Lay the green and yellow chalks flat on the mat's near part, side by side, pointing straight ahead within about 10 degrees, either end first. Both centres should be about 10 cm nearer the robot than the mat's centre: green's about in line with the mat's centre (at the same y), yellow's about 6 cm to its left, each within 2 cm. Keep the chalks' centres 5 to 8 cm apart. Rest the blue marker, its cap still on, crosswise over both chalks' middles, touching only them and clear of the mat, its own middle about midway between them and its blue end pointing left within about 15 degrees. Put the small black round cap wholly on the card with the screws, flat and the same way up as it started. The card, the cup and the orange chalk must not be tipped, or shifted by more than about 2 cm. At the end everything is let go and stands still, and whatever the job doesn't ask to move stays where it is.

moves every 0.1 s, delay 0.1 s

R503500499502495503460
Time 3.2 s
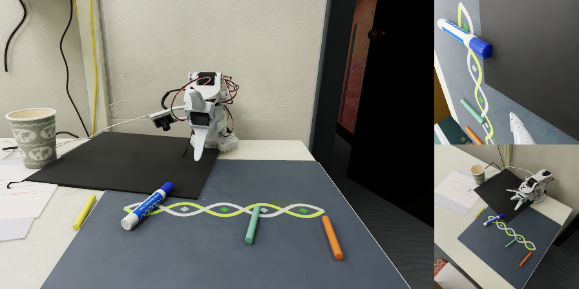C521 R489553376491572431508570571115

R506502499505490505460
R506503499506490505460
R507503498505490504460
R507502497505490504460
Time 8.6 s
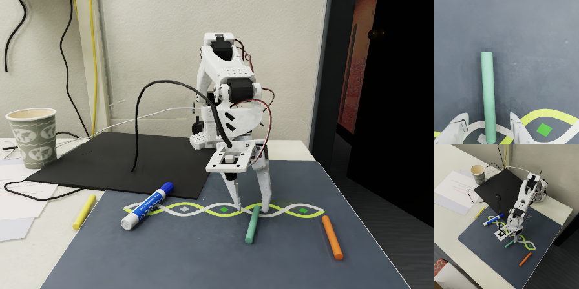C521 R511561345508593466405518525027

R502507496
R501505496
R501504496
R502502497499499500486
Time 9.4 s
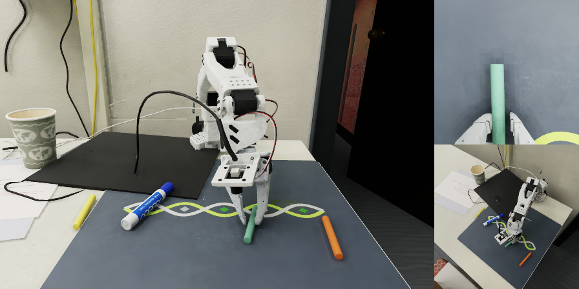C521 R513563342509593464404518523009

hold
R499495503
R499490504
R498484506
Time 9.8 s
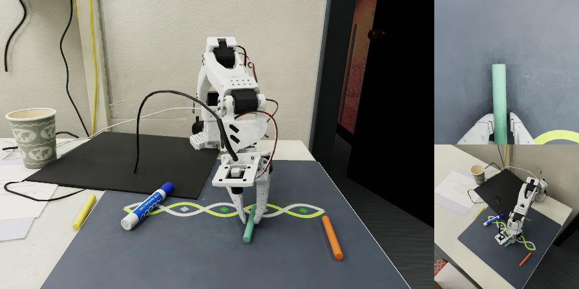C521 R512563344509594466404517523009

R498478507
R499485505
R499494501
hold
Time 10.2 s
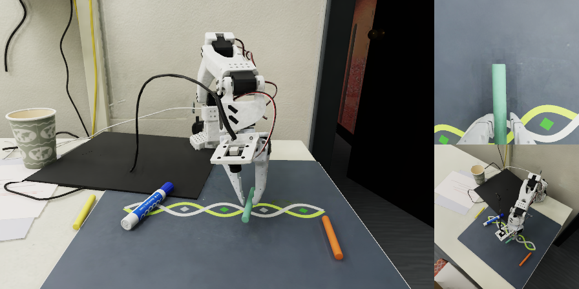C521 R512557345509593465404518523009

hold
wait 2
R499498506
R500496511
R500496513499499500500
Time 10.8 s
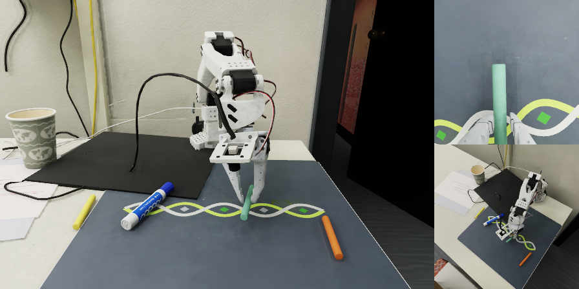C521 R511557348508594468404517523009

R500496512
R499497514
R499497513499499500500
R499498514
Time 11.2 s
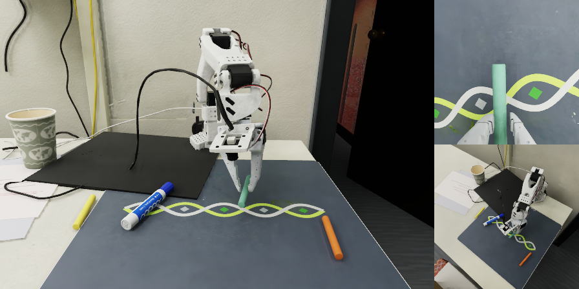C521 R511556354509594468404516522009

R499499514
R499499514
R499498515498499499500
R499499516
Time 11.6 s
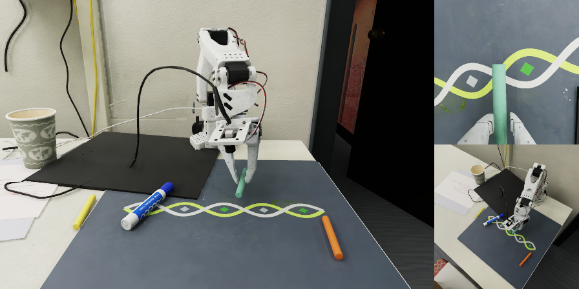C521 R510556361509594468404516521009

R499499516499499499500
R499499515
R498499515
R498500517499499500500
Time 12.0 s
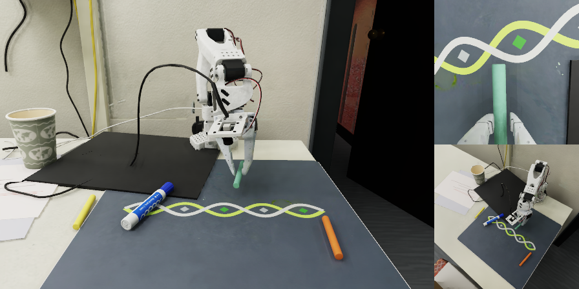C521 R509556368510594468403517519009

R498501517
R498504516
R498506515500499500500
R499504509
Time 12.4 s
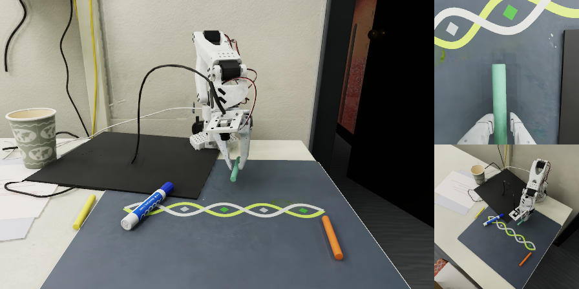C521 R509558375510594468403517517009

R500505504
R500508503
R500508503
R500506502
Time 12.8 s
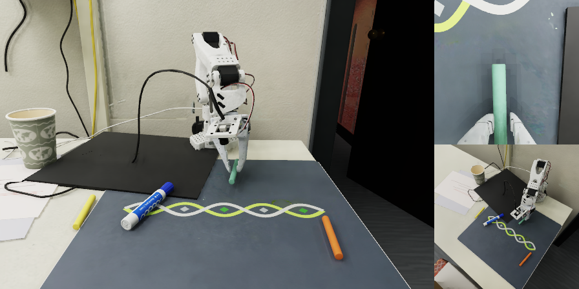C521 R508560377510594469403516517009

R500506501
R500506499
R500507500
R500508501
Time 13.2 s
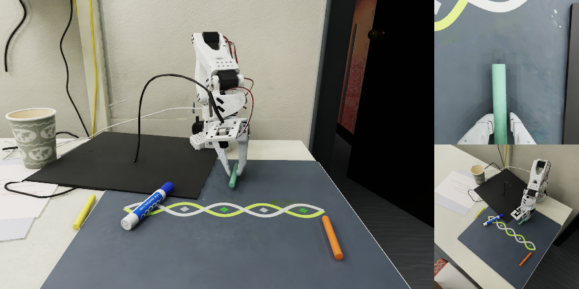C521 R508562377511593466403518516009

R500505500
R500502500
hold
hold
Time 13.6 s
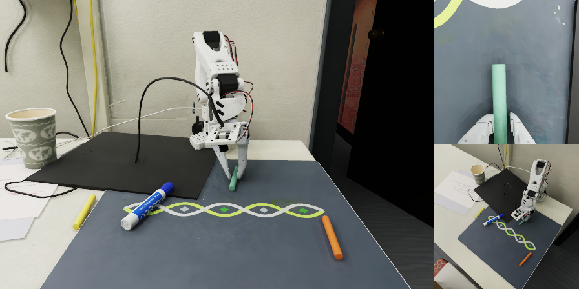C521 R508563377511593466403518516009

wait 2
R499501500500501500510
R498501501500502500510
R498495501500502500508
R498488501
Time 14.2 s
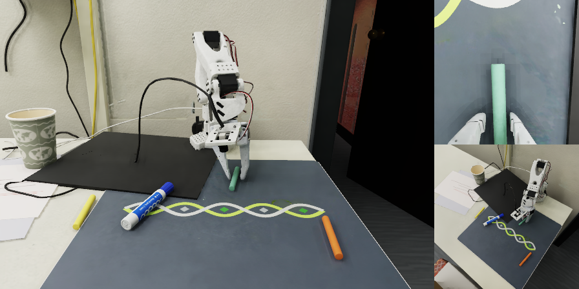C521 R508563377511594467403517517017

R496484498499500501509
R496479491496498501509
R489482484496498503506
R483485478495499504500
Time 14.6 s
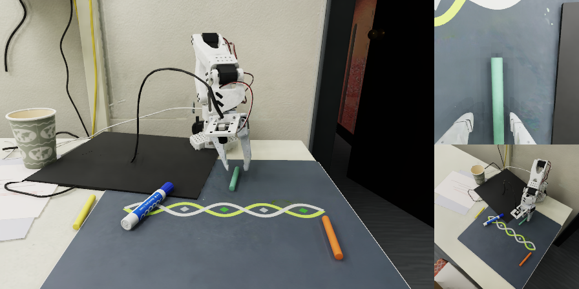C521 R507557375509594466402515514025

R478492478497500505500
R476497480498499506500
R473498480498499506500
R472497479498499506500
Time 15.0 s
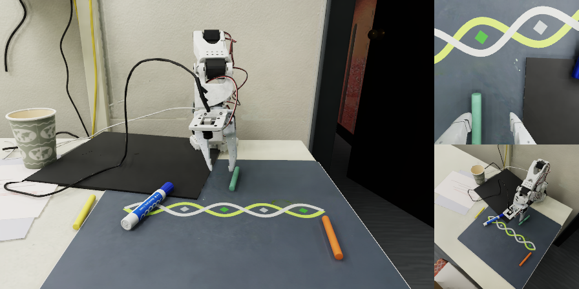C521 R498556368502594466401506511025

R470498480498499506500
R469498481498499506500
R469497484498499506500
R469497486499498506500
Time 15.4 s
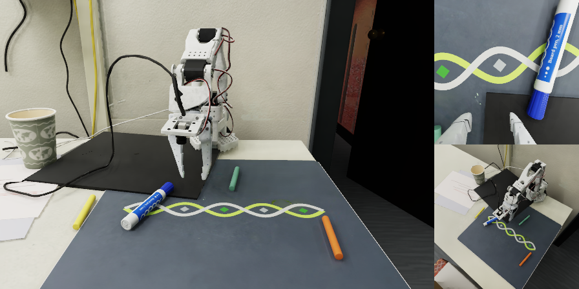C521 R488556362496594465400499508025

R469498487499498506500
R469498489499498506500
R470498492500498505500
R471498493501497505500
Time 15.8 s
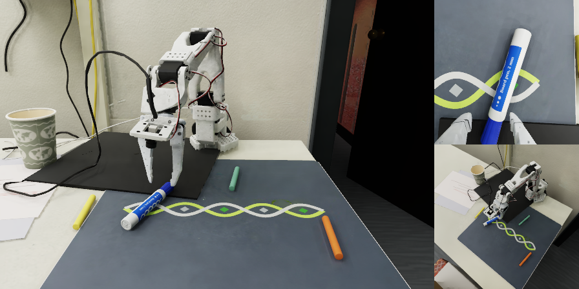C521 R475556356489593464401489503025

R472498494501497505500
R472497495501497505500
R473498497501497505500
R474498498500498505500
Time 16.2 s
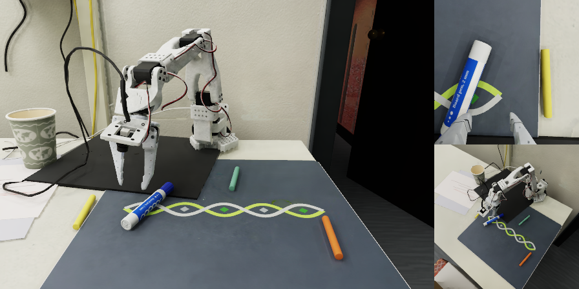C521 R465555353485592465402482496025

R482498500
R485497501501499502500
R485497500501498503500
R485497500
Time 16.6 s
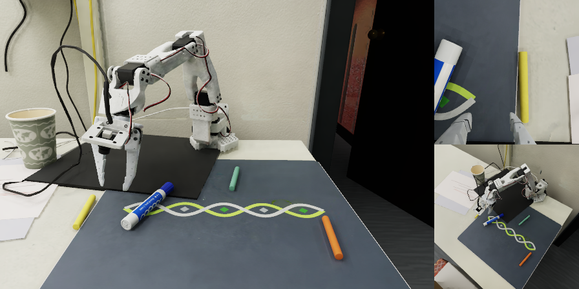C521 R459556353482592466402479493025

R487498501500499502500
R489498501
R489497501500499502500
R489498502
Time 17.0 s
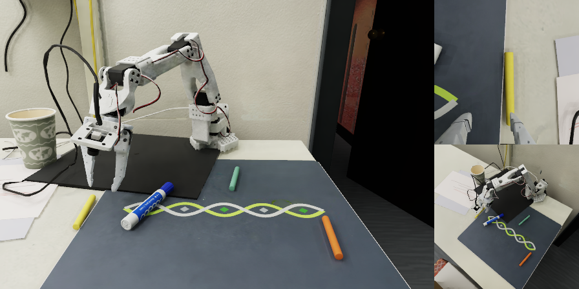C521 R456556353481592467403477491025

R489498502500500502500
R490498502
R493497501
R496497501
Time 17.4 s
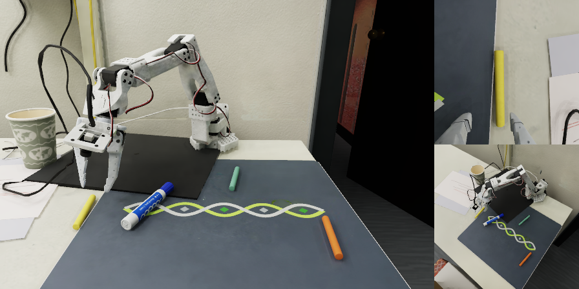C521 R454556353480592467403476491025

R496497501
R496496501
R497497502
R497498501
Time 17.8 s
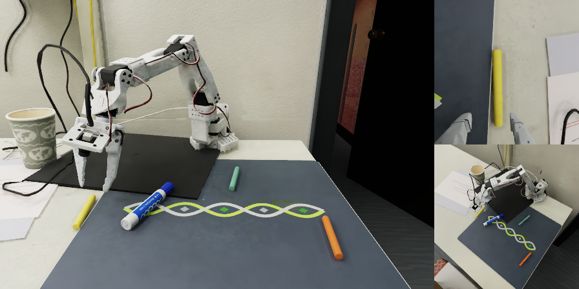C521 R453556353480592467403476491025

R499498500
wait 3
R497506497
R495512493499500501500
R495516494499501501500
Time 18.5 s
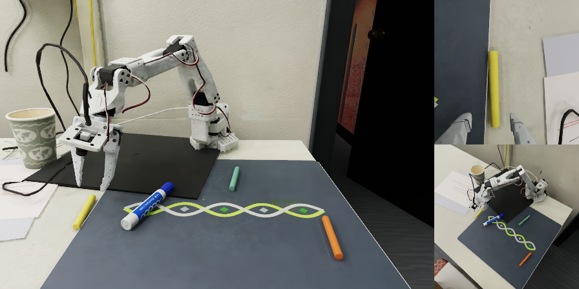C521 R453557353480592467403475491025

R496514495
R497511496
R498509497499501501500
R498507497
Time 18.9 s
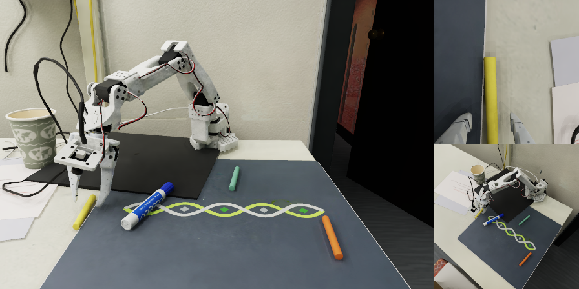C521 R451561351479592466404475492025

R498506498
R501507500500500499487
R502505499500500500487
R503505500500500500484
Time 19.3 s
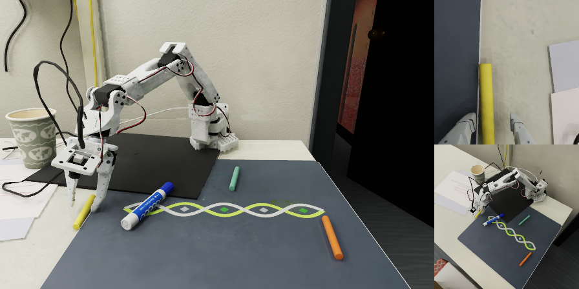C521 R450563350478591464404473492015

R504506501500500499490
R504504501
R503501501
R504496503
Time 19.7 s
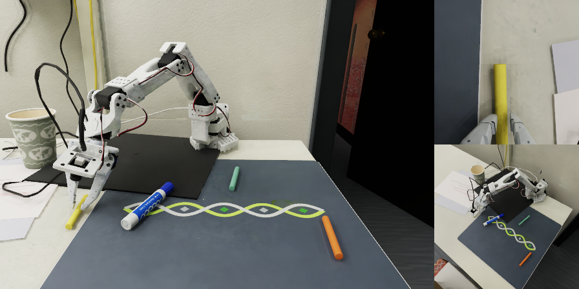C521 R451563350477591464404473492006

R506492505
R507486506
R507480507
R505487504500499500505
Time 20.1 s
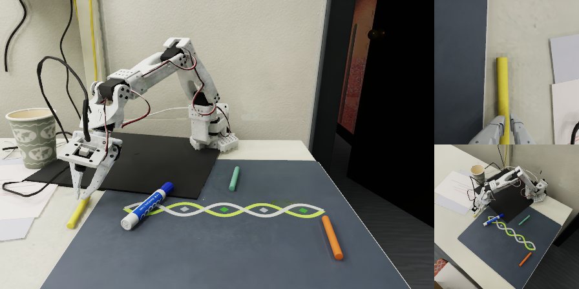C521 R452560352478591465404474492001

R503497501500499500505
R503501500
R503501500
R503501500
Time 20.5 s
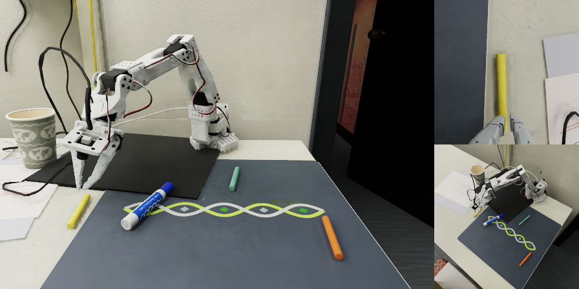C521 R452558353478591465404474492001

R503501500
hold
hold
hold
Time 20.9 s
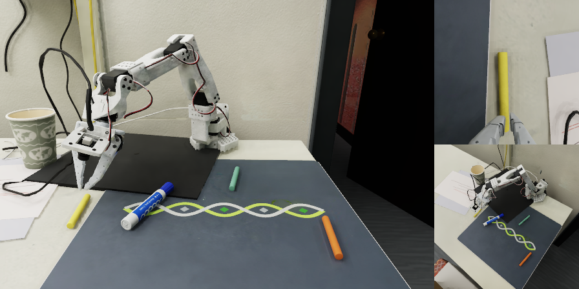C521 R453558353478591465404474492001

hold
R494503504502501499522
R488506508504502499522
R487507507505502498515
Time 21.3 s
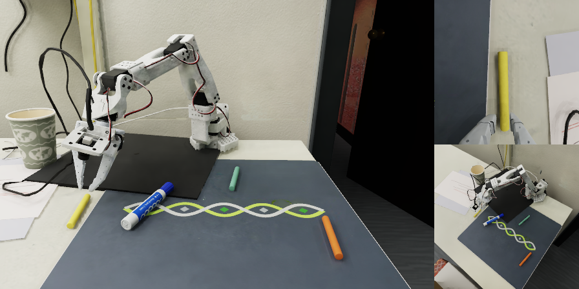C521 R451558354478592466404474492019

R490511506506502496500
R494511503505501497500
R496510502505500497500
R497509501504500497500
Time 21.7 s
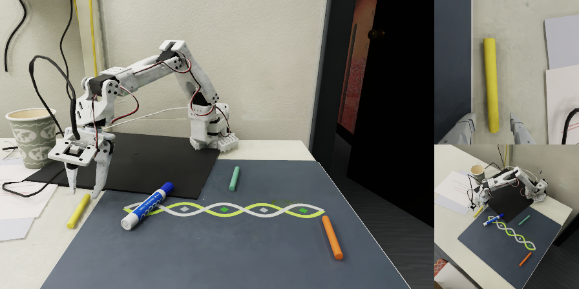C521 R449561355482595474403479492022

R497508500504500497500
R498507500503500497500
R498507500503500498500
R499505501502500498490
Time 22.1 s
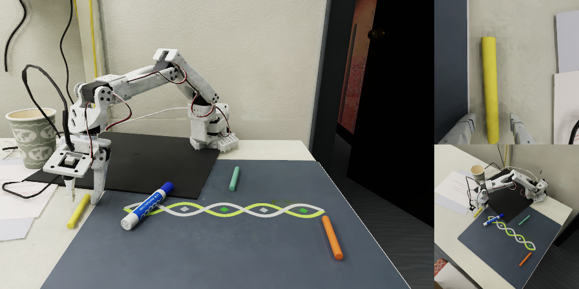C521 R449564355485596478402483491022

R500504501501500499490
R501504502501500500486
R501503501500499500491
R501502501
